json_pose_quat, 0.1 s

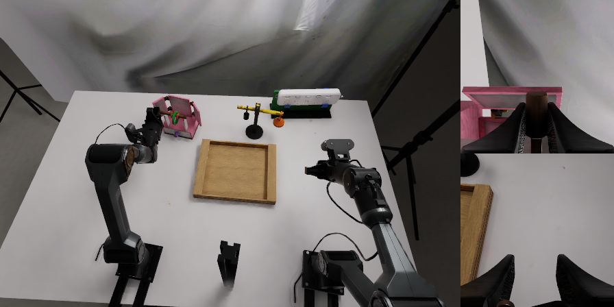R 269 -282 216, 59 4 -81, 5 -100 -1, 35. L 523 314 136, 99 7 -10, 10 -4 99, 17. Camera -119 -6 930, 51 2 -86, 5 -100 0
{"right": {"position": [0.269, -0.282, 0.216], "rotation": [0.014, -0.951, -0.024, -0.308], "gripper": 0.035}, "left": {"position": [0.523, 0.314, 0.136], "rotation": [0.448, 0.517, 0.530, 0.501], "gripper": 0.017}}

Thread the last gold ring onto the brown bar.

{"right": {"position": [0.269, -0.281, 0.215], "rotation": [0.016, -0.952, -0.023, -0.305], "gripper": 0.036}, "left": {"position": [0.522, 0.313, 0.128], "rotation": [0.463, 0.508, 0.521, 0.506], "gripper": 0.000}}
